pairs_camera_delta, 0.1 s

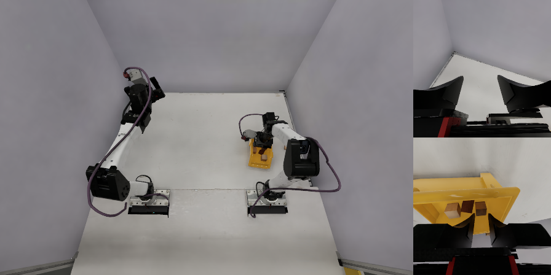R 348 42 1025, -6 35 94, 12 -93 35, 35. L -276 -226 844, -18 -75 64, 95 -31 -9, 92. Camera 967, 0 -49 -87

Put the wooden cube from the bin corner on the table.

R: position x=+1 y=+1 z=+2 rotation rx=+0.2 ry=+0.3 rz=+0.0 grip=-1 | L: position x=+0 y=+0 z=+0 rotation rx=+0.1 ry=+0.0 rz=+0.0
